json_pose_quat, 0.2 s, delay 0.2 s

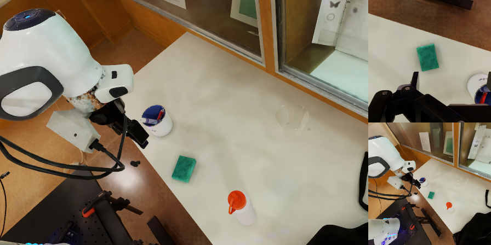R 400 16 270, -7 1 -100, -21 98 3, 88. Camera 411 -416 730, 18 60 -78, 69 -64 -34
{"arm": {"position": [0.400, 0.016, 0.270], "rotation": [0.034, 0.106, -0.994, -0.009], "gripper": 0.088}}

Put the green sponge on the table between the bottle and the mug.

{"arm": {"position": [0.372, 0.013, 0.341], "rotation": [-0.002, 0.095, -0.995, -0.001]}}
